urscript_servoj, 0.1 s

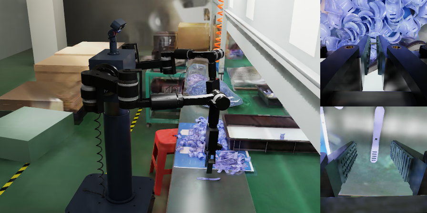R joints -1 54 -53 90 92 10, 581 -396 60, -4 0 -100, 13 -99 0, 48. L joints -7 84 -40 88 -90 -3, 617 172 117, 10 -3 -99, 51 86 2, 8. Torso joints 81. Base. Camera 533 -1770 856, -12 93 -34, 99 13 0
servoj([-0.0114, 0.9368, -0.9308, 1.5755, 1.6027, 0.1680]) # right
rq_move(110) # right
servoj([-0.1229, 1.4578, -0.7001, 1.5308, -1.5722, -0.0543]) # left
rq_move(230) # left
set_torso([0.081])
set_base([0.000, 0.000, 0.0000])

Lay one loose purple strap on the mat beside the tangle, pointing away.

servoj([-0.0067, 0.9363, -0.9434, 1.5764, 1.6064, 0.1540]) # right
rq_move(106) # right
servoj([-0.1229, 1.4548, -0.6946, 1.5374, -1.5484, -0.0449]) # left
rq_move(238) # left
set_base([0.000, 0.000, 0.0002])
